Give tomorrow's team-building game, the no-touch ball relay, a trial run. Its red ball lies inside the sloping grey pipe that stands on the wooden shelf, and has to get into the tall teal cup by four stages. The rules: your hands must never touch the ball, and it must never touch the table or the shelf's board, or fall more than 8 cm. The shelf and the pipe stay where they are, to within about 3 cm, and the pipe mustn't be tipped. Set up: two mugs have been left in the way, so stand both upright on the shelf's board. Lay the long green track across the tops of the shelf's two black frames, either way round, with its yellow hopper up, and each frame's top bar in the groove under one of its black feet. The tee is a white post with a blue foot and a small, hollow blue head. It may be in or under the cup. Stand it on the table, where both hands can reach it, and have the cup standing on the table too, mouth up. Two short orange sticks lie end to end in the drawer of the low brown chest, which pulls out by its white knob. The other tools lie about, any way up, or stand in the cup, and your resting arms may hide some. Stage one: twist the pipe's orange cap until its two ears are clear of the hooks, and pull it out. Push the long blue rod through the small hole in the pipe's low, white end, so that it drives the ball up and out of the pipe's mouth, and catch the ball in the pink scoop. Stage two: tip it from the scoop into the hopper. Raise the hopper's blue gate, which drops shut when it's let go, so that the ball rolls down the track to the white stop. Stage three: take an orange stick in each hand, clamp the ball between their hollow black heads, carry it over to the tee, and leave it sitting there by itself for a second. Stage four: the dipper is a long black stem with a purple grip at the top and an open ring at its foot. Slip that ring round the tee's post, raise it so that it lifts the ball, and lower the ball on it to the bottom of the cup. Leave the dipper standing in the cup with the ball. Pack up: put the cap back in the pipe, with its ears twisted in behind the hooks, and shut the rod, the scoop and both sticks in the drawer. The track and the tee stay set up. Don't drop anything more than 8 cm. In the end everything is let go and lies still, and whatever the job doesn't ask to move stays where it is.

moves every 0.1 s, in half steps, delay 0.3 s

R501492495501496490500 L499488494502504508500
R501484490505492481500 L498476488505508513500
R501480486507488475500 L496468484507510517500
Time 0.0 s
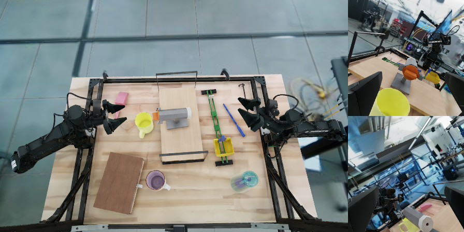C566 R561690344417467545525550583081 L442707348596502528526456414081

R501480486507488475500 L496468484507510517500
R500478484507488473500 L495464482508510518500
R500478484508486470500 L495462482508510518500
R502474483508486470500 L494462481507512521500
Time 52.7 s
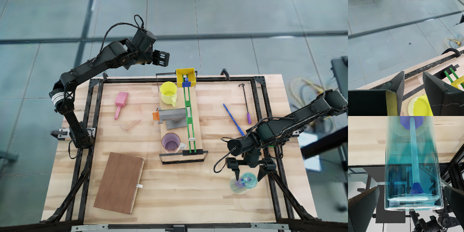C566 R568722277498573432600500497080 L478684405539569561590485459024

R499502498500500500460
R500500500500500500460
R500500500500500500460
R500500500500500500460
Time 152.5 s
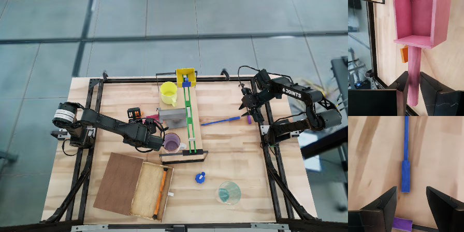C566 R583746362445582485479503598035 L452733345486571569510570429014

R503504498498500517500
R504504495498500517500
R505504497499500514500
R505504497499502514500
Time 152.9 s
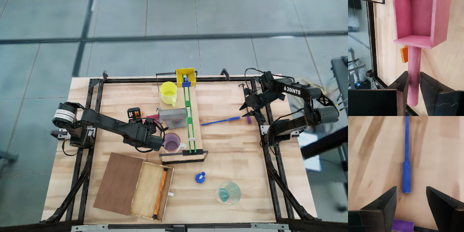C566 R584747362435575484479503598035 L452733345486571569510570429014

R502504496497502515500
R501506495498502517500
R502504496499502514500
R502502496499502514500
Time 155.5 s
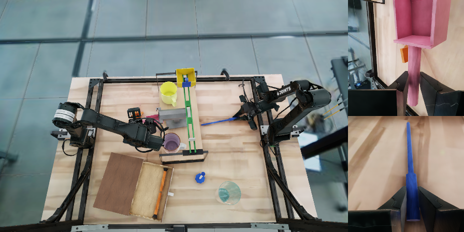C566 R576757358419557485482500598013 L452733345486571569510570429014

R500482500
R498464501
R494456506502502503490
R491454508502502508490
R483454510501502511490
R476450511500504512490
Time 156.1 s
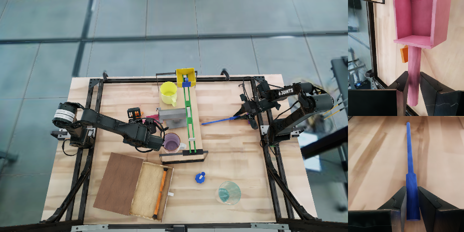C566 R576753358419556485482501598013 L452733345486571569510570429014

R463448512499504514490
R455446514497504515490
R459454509498500513490
R469464506499500510490
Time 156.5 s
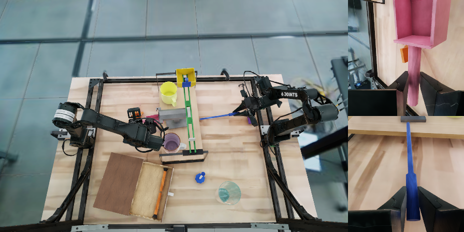C566 R572744360415551487484499599013 L452733345486571569510570429014

R484482504
R495494503
hold
hold
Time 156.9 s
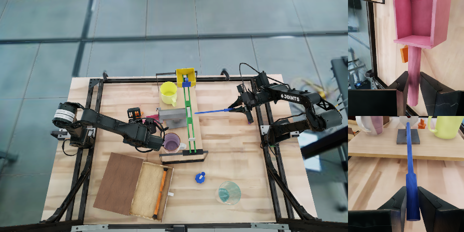C566 R565736361411543487485500599013 L452733345486571569510570429014

hold
R493498500
R488498500
R487498498
R489498497
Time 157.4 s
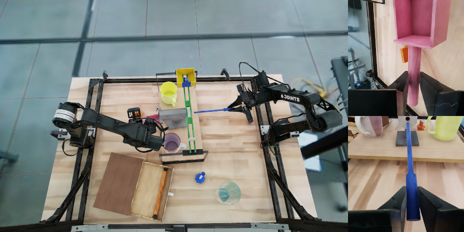C566 R564735362411543487485499599013 L452733345486571569510570429014

R491498496
R490498499
R493500500
R493498500
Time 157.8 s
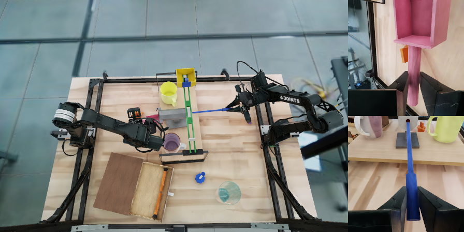C566 R562735361411543487485499599013 L452733345486571569510570429014

R492498498
R492498498
R493500500
R493500500
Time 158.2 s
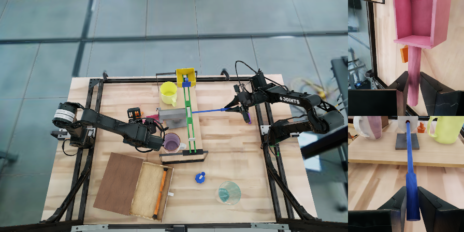C566 R560735361411543487485499599013 L452733345486571569510570429014

R493498500
R492500498
R492500498
R492500498
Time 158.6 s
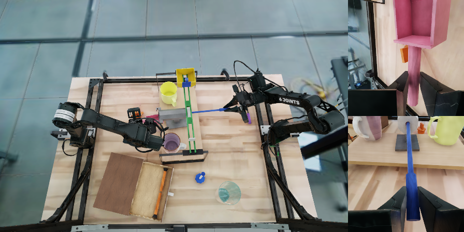C566 R559734361411543487485499599013 L452733345486571569510570429014

R495498499
hold
hold
hold
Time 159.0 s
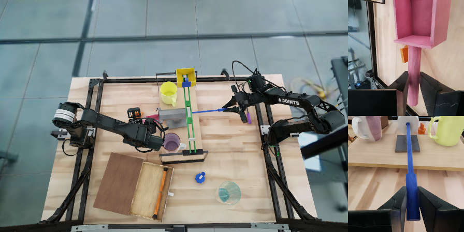C566 R557734361411543487485500599013 L452733345486571569510570429014

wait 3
R487498498
R476496498
R480498498
R482498497
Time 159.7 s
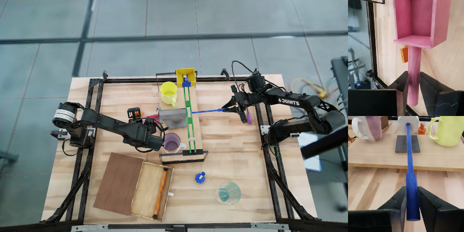C566 R556734360411543487485499599013 L452733345486571569510570429014

R476498495
R479498496
R480498498
R477496497
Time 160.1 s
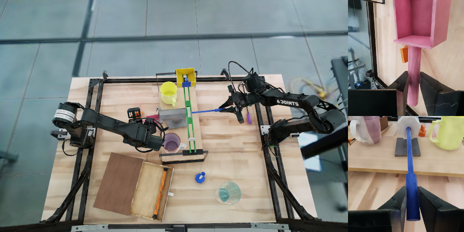C566 R552733360411543487485499599013 L452733345486571569510570429014

R480498498
R480498498
R476496498
R480496498
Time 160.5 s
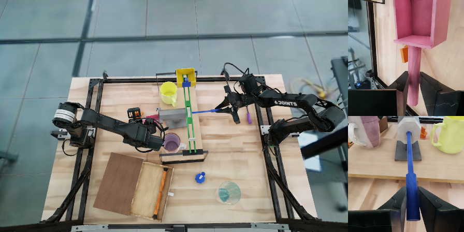C566 R548733359411543487485499599013 L452733345486571569510570429014

R480498498
R475496496
R480496498
R480496498
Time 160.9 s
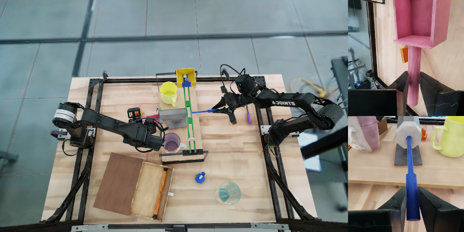C566 R544732359411544487485499599013 L452733345486571569510570429014

R475496496
R479498496
R483498498
R480496498
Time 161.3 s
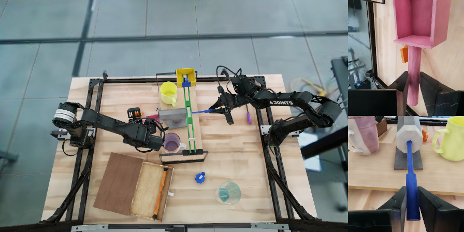C566 R540732358411544487485499599013 L452733345486571569510570429014

R479496496
R480498498
R483498498
R483498498499500503490
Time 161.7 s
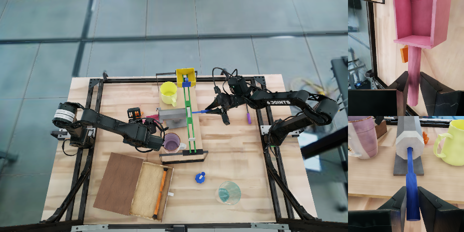C566 R536731357411544487485499599013 L452733345486571569510570429014

R485498497
R487500498
R489500497
R489498497
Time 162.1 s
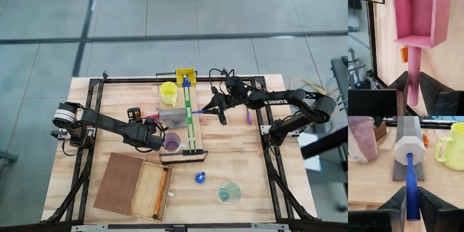C566 R532731357411543487485499599013 L452733345486571569510570429014

R490498499
R491498500
R491500500
R493498500
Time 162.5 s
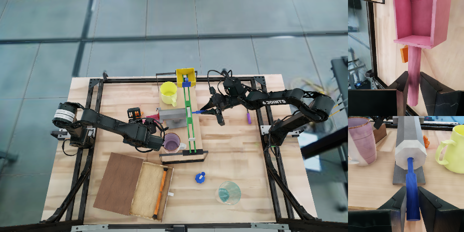C566 R530730356411543487485499599013 L452733345486571569510570429014

R493498500
R492500498
R492500498
R493500500
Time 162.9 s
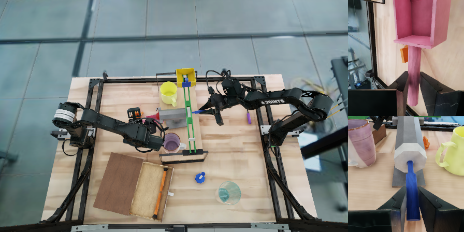C566 R528730356411543487485499599013 L452733345486571569510570429014

R491498500
R491498500
R492500498
R494500497
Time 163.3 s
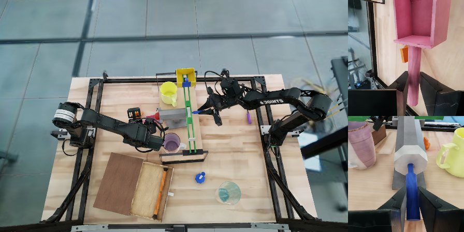C566 R527730356411543487485499599013 L452733345486571569510570429014

R496500500
hold
hold
hold
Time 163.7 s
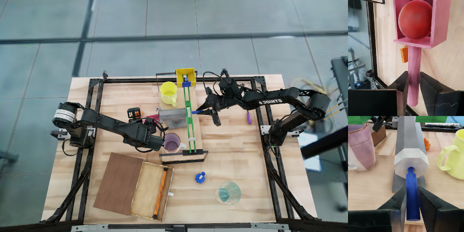C566 R525730356411543487485499599013 L452733345486571569510570429014

R513502502 L497500499
R523504503 L495500499
R525504504 L493500500
R524506502 L493500500
R527506503 L493500500
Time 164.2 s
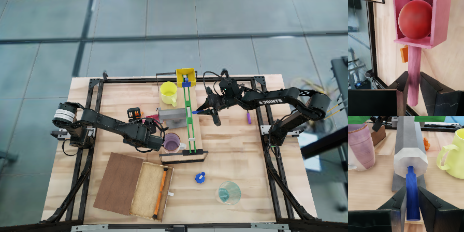C566 R526730356411543487486499599013 L452733345486571569510570429014

R525506504 L495500499
R524504502 L493500500
R527504503 L492502498
R524504502 L493500500
